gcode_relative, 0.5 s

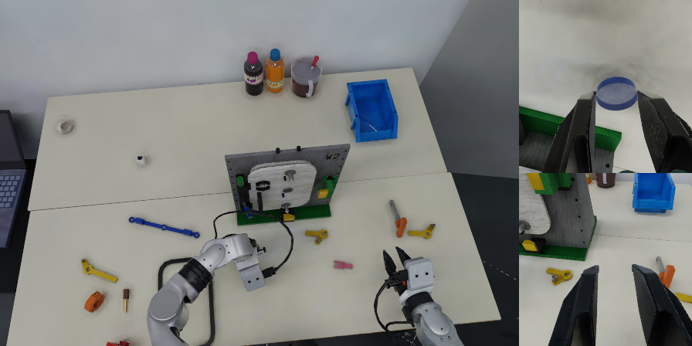R 271 -263 179, 93 15 -33, 16 -99 -1, 24. L 336 48 41, 19 -11 -98, -22 96 -15, 29. Camera 79 22 1017, 44 -2 -90, -8 -100 -2

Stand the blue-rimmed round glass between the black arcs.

T1 G91 G1 X0.0 Y0.0 Z0.0 A0.0 B0.0 C0.0 S24.5
T2 G91 G1 X-30.7 Y-39.9 Z29.4 A-19.6 B5.2 C-1.8 S17.2
